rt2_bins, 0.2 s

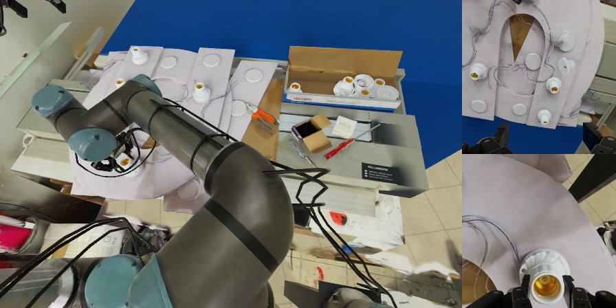R 323 452 108, 0 -1 -100, -92 40 0, 42. L 521 526 484, 41 9 -91, -22 98 0, 88. Camera 78 -7 752, 44 15 -89, 17 -98 -8

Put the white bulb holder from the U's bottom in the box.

0 128 128 128 128 128 128 251 128 128 128 128 128 128 0
